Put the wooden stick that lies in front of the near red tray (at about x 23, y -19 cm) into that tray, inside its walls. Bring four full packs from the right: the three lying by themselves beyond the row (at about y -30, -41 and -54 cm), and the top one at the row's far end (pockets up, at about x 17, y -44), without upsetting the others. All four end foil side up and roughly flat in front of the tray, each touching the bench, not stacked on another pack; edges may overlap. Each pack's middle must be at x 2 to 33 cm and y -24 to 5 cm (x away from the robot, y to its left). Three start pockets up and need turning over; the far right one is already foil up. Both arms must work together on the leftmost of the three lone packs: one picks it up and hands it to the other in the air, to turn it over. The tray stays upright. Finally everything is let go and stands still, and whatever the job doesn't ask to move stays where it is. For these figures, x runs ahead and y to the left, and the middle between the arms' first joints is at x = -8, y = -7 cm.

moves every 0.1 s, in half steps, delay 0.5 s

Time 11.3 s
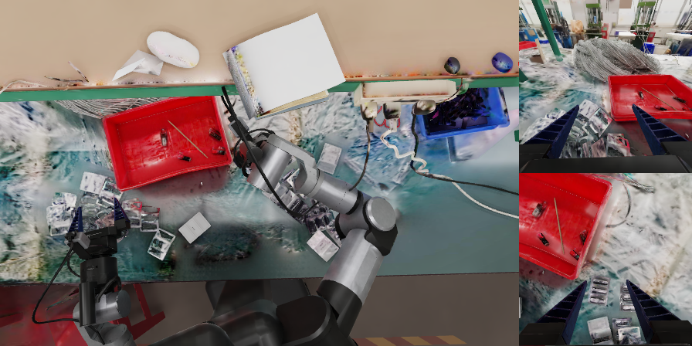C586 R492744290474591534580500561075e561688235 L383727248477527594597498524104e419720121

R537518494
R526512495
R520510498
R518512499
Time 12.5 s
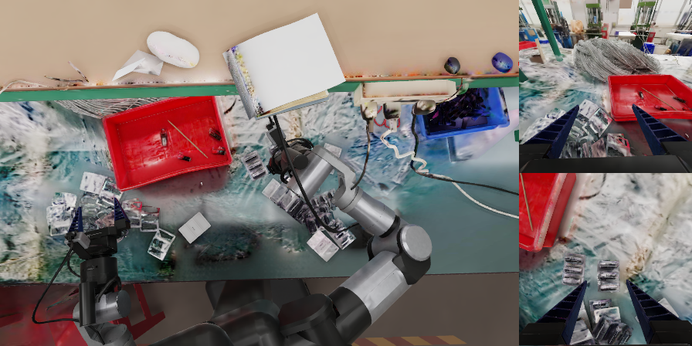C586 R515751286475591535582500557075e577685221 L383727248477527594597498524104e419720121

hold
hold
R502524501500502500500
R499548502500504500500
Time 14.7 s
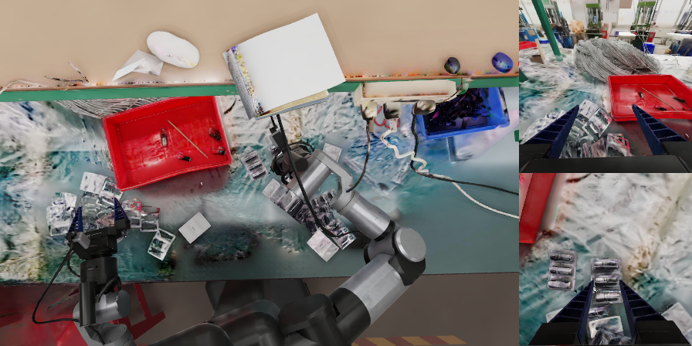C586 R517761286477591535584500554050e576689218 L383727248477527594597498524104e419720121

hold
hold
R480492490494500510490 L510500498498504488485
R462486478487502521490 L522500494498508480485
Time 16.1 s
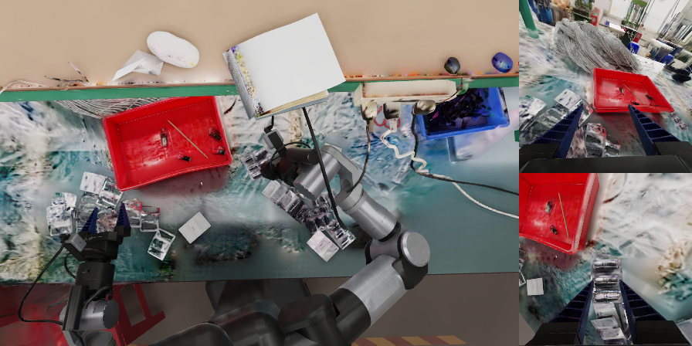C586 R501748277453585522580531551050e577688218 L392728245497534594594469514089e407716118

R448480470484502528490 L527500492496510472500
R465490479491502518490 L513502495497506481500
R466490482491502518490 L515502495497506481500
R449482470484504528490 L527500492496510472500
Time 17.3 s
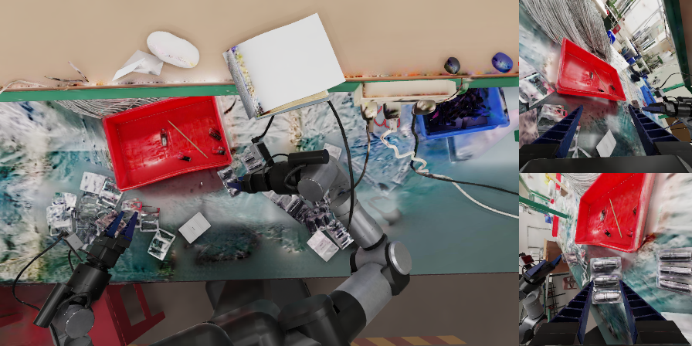C586 R477739263420559506557574535050e572700210 L406727241531533589571430501089e395711116

R449482470484504528490 L530500491497512471500
R464490477488502519490 L519502497497506481500
R464490477488502519490 L520504498495506481500
R449482470484502528490 L533498494497512471500
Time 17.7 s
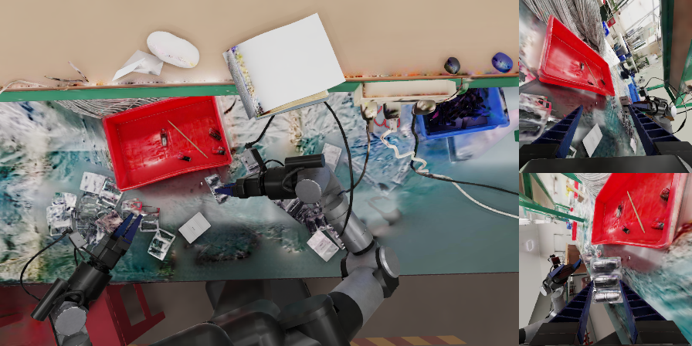C586 R467735257410543502542587525050e567706205 L412727239543529586556417499089e394711117

R464492477488502519490 L521502496498508480500
R465492479488502519490 L522502498496508479500
R449482470484504528490 L536498497495512470500
R462490476488502519490 L525502497497508481500
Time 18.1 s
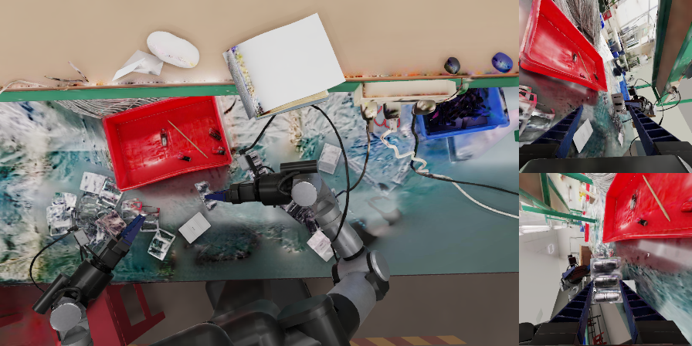C586 R460732252404529500529594517049e562711201 L416727238552523582543410498089e394712119

R475496483490502513490 L528502501497506481500
R470490483491502518490 L543500505495510470500
R476496486493500512490 L555500518496510472500
R492502494 L549502529498506484500
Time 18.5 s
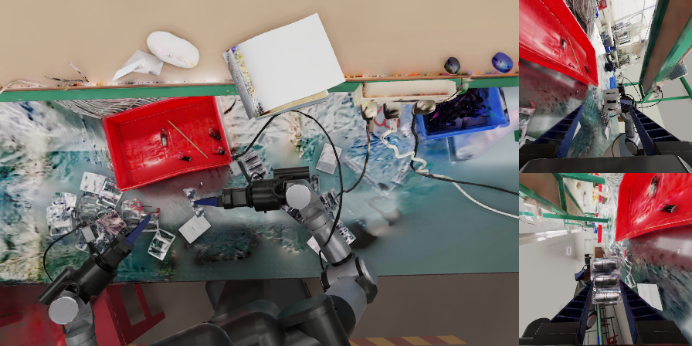C586 R453729248401515499515598510049e557715197 L421726237560516578529404498089e395713121

L543500527498506488500
L533500520498504490500
L525500519
Re511496505 L520502519
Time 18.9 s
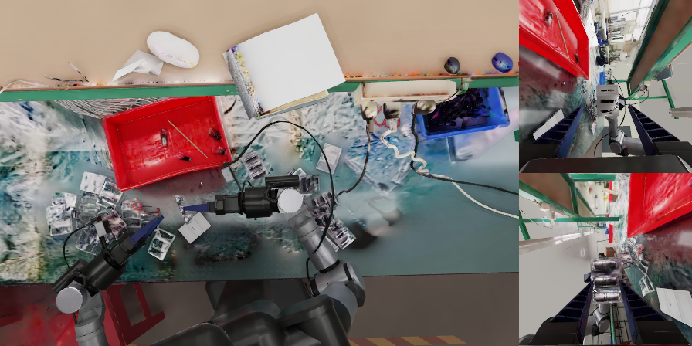C586 R445726243400500500500600501049e549719192 L429726238568505573508400499089e398716126

Re513494505 L517500516
L514500512
L512500512
L511500511
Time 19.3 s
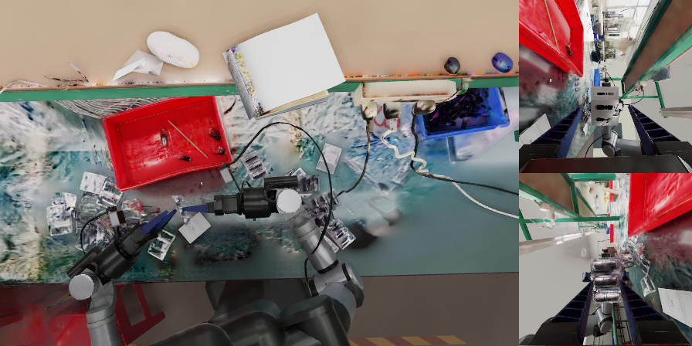C586 R444726243400500500500600500049e549719192 L437726242571501571500400500089e401719132

L511500511
L511500511
L506500507500500500460
L503502503500500500460e491496501
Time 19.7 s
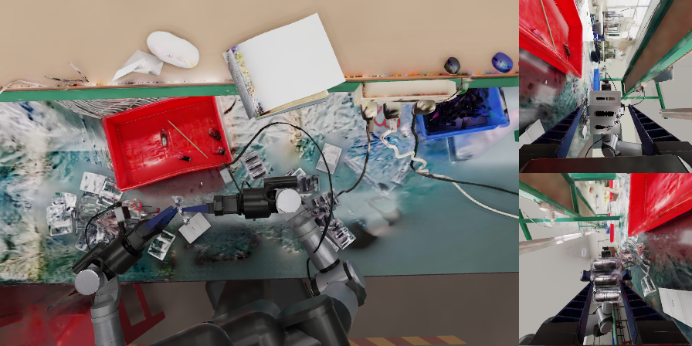C586 R444726242400499500499600500049e550718192 L440726245571500571500400500089e402719134

L502502501500500500460e491496501
L503500499500500500460
L501500498500500500460
L500500500500500500460
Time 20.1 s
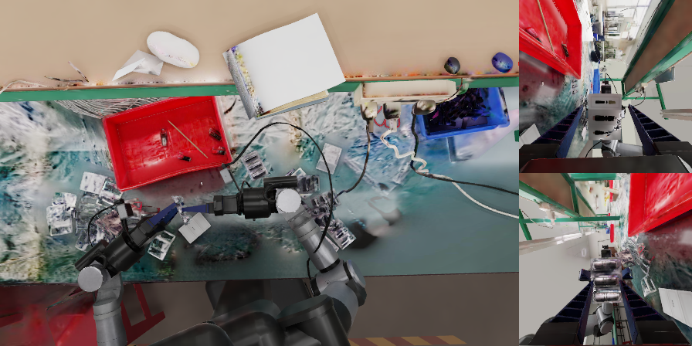C586 R444726242400499500499600500049e550718192 L442726247571500571500400500082e402720135

hold
hold
hold
hold
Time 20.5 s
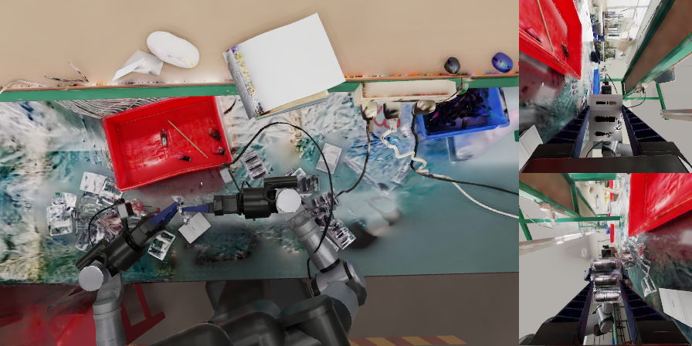C586 R444726242400499500499600500049e550718193 L442726248570500571500400500061e402720135

R500500500500500500527
R500500500500500500527
R500500500500500500523
R502500501500500500505
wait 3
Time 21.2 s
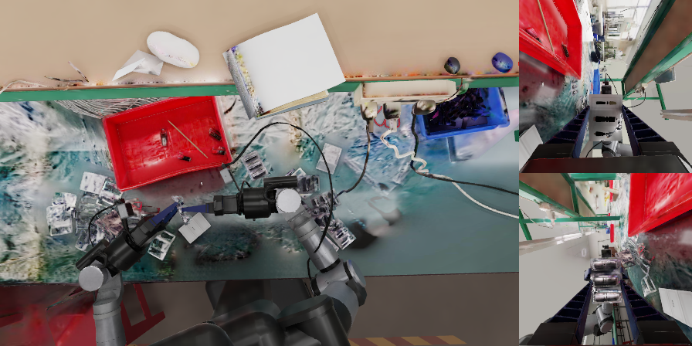C586 R444726242400499500499600500061e550718193 L442726247570500571500400500061e402720135

R530500501501500498500 L490504494497502507490
R559502503502500496500 L481510488494502515490
R548502505 L487506490497502512490
R540510512506502485500 L492510499494502519490
R547516522513500473500 L492520503490502530490
R546520530518500466500 L493516506492504536490
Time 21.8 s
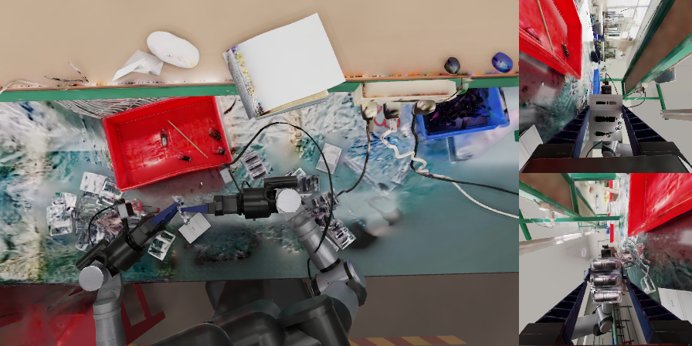C586 R445726242400500500500600500075e551718192 L442727247571501571501400501061e401719135

R536518528518500466500 L496518505490506535490
R531516526517500468500 L495518507490504535490
R530516527517500468500 L497518507490504535490
R530516527517498468500 L498518506490506535490
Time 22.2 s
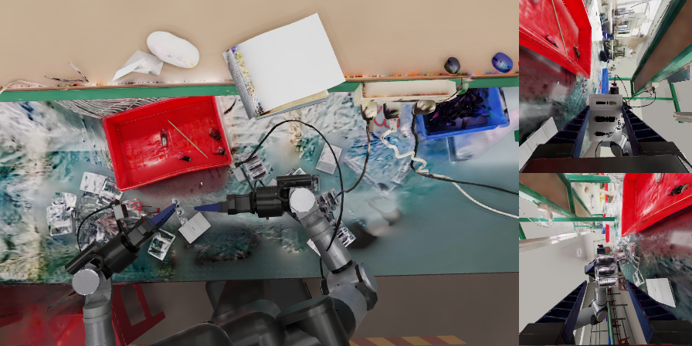C586 R455728244400508500508600503075e558715193 L439730246570515570514401507061e395716135

R530516527517498470500 L496518505490506535490
R529518525515498469500 L495518507488506534490
R529518523516498468500 L495518507488506534490
R529518523516498468500 L495518507490506535490
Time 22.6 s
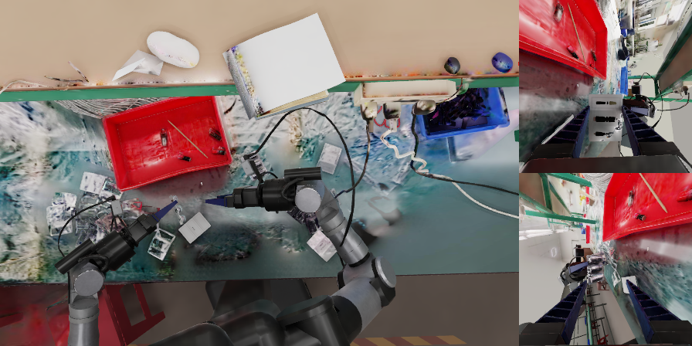C586 R462733249405530502530595513075e566709198 L437734247566536566536408514061e386712137

R529518523516498468500 L496518505490504535490
R529518523516498468500 L495518507488504534490
R528518522517498468500e496486531 L497518507488506534490
R529518525516498468500e492488529 L496520509488506534490
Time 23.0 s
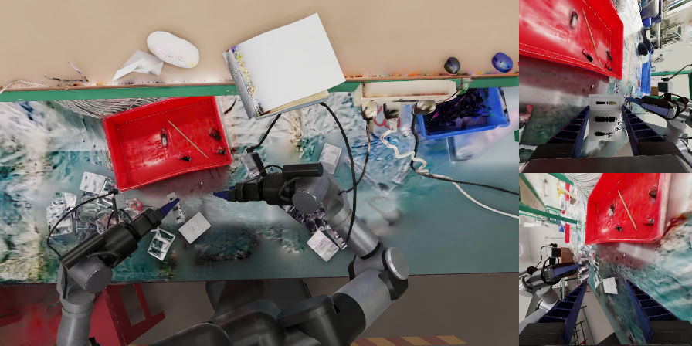C586 R470737256416553507553581525075e572702206 L435739249555559559561423521061e380707147

R528518522516498468500 L495522507488504534490
R529518525516498468500 L494522508488504534490
R528520522515498469500 L495524507488504534490
R531518526516498468500 L492526508488504534490
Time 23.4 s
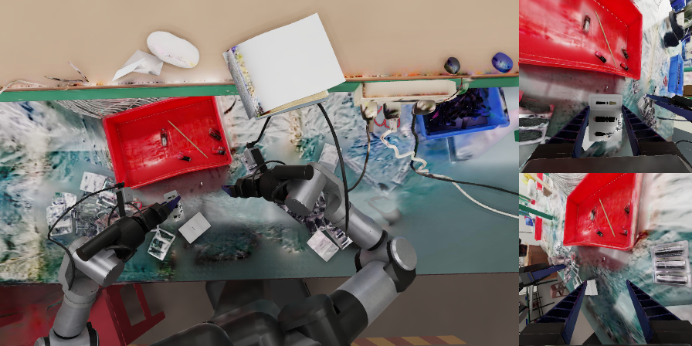C586 R477742262431571515571562533075e574696213 L433744250539576552579443525061e379704158

R529518523516498468500 L495530507488504534490
R527516524515498469500 L493538506488504534490
R525516519511498472500 L496540505488504530490
R516512513508498480500 L496532505492502520490
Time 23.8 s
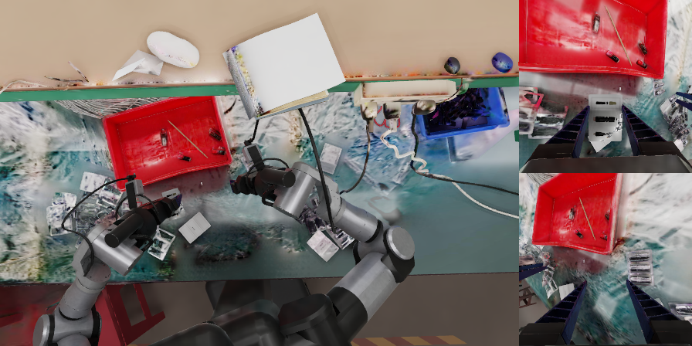C586 R484746268449583523583539539075e571694219 L431748251519588544591467527061e382701171

R508508508505500489500 L498526504496502509490
R505506504503500493500 L498524499e498492506
R505506504502500494500 L501522498e494492504
R503504503502500496500 L498518499
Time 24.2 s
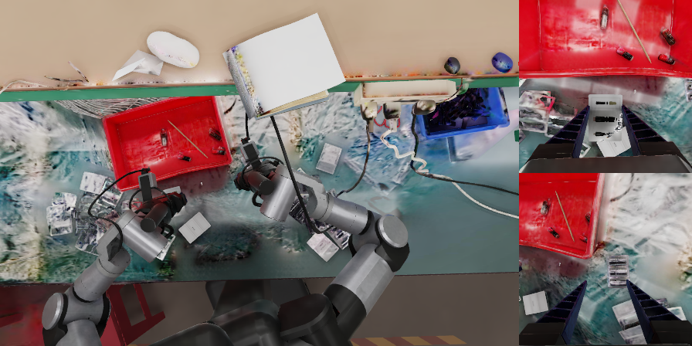C586 R490750273469589533589515543075e568693225 L429755252498593536596492526061e388699182

R503504503502500496500 L500516500
R504504502502500494500 L500516500
R504504502 L501518498
R502502501502500496500 L503516499
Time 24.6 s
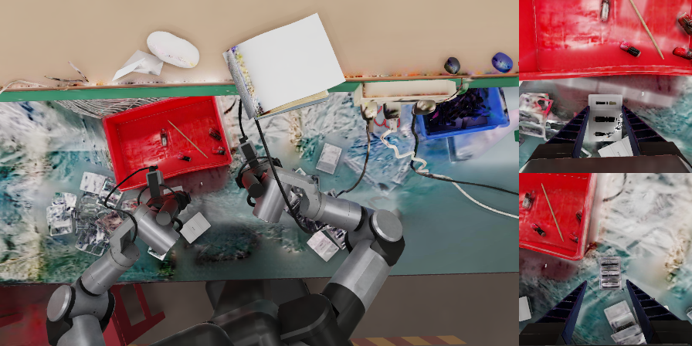C586 R493752275477590536590505544075e565693227 L429760253492594533597499525061e391698185

L503508499
L503504499e500494506
hold
hold
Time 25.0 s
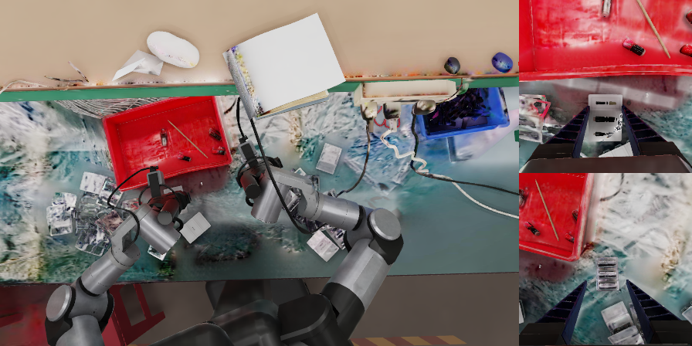C586 R494752276480591537590502544075e565693228 L428763253492594533597499525061e390698185

hold
hold
R499524502 L500500500499500502514
R498548504 L500500500499500502514
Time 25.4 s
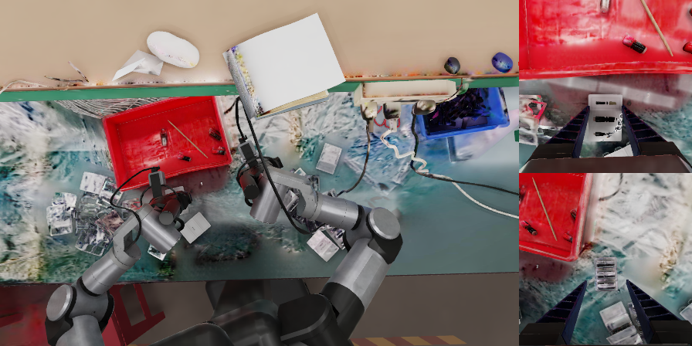C586 R494753276481591538590500544075e564693228 L429765253492594533597499525061e390698185

R503560499 L502500501500500500512
R503554499
R503540499
R503528499
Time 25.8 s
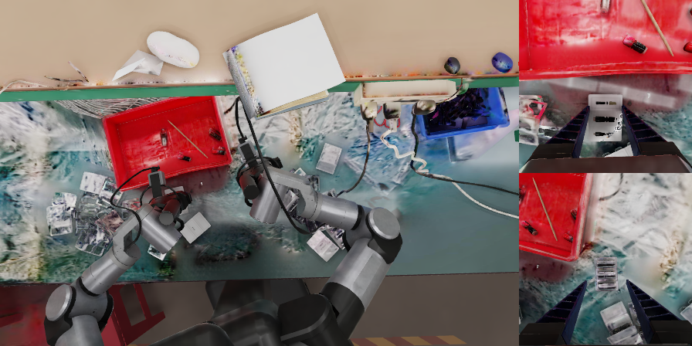C586 R494753276481591538590500544075e564693228 L429765253492594533597499525061e390698185

R502514501500500500460
R501506498500500500460
R500502500500500500460
R501502498500500500460
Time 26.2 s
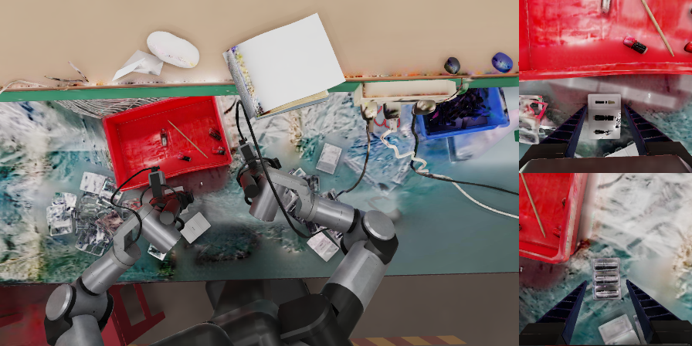C586 R493763277481590538590500544075e563697226 L429765253492594533597500525073e390698185

R501502498500500500460
R501502498500500500460
R501474498 L500472500
R501446498 L500446500
